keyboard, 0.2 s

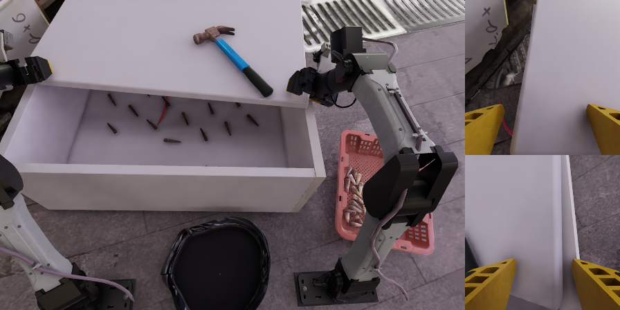R 236 613 489, -27 87 42, 93 34 -10, 62. L -518 633 545, 18 64 75, 96 -26 0, 93. Camera 926, 6 90 43, 100 -7 0

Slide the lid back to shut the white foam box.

L> r1
